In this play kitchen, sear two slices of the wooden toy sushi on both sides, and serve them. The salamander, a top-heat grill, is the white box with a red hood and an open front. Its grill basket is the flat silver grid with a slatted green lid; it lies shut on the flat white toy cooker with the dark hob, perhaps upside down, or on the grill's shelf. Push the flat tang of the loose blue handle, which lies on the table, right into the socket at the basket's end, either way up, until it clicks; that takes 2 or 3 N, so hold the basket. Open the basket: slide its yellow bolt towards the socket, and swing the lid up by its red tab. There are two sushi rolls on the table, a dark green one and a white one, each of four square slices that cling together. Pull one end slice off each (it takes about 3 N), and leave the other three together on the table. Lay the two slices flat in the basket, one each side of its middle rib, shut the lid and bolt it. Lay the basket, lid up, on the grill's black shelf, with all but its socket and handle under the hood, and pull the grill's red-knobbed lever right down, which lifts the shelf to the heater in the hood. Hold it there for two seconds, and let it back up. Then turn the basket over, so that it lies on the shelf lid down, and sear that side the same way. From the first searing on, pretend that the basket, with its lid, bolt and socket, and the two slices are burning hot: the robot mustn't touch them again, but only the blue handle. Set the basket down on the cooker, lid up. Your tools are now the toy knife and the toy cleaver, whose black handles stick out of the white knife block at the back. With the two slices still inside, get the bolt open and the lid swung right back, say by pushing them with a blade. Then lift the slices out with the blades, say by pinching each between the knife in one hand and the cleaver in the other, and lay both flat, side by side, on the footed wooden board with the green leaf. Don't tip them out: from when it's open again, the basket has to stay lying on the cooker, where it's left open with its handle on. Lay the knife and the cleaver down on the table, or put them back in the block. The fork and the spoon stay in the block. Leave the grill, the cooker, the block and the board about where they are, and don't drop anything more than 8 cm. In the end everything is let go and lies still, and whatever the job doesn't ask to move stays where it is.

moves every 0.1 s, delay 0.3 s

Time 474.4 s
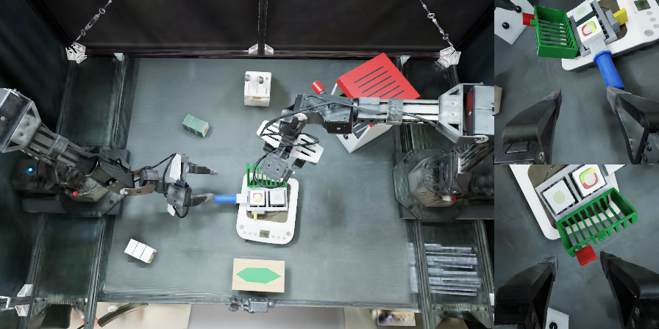C572 R519712319492597478410502544046 L477725306588547510484549414051

R496501516479474507500 L502500489507495494500
R497499510486484506500 L502499500501497498500
R497495505493494503500
R497493500497499502500 L502499498
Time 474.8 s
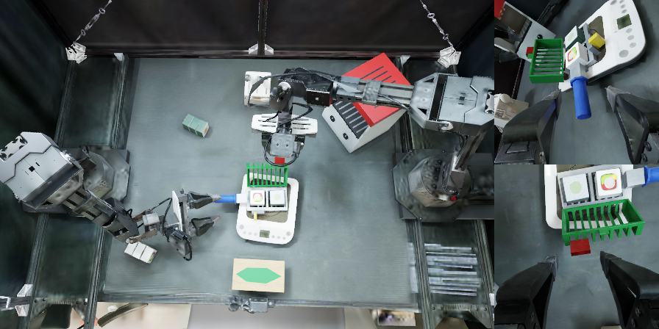C572 R519714325501590457400505507046 L481726294592528527499572430051

R497493499 L501500498
R497494499 L501499498
R498494499 L501499498
R498495500
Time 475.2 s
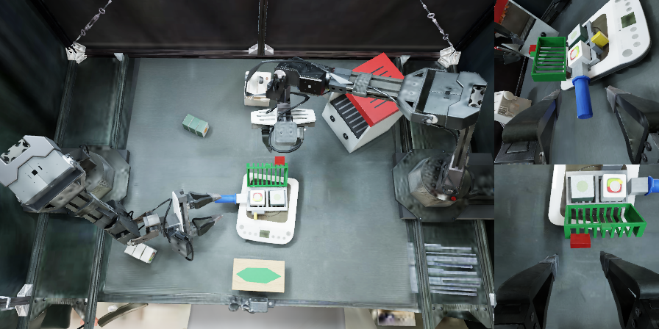C572 R519715327503586450400502499046 L481726294591528530501572431051

R499496501
R499497501
R499498501
hold
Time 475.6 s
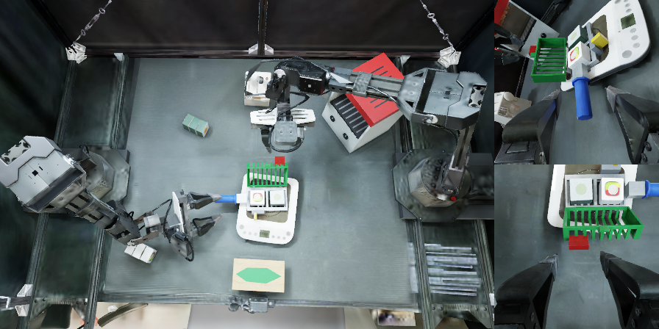C572 R518714327502586449400501498046 L481726294592527529501572431051

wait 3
L504505505
L508508509500501500500
L509509512
L508508513501501500500
L506507510
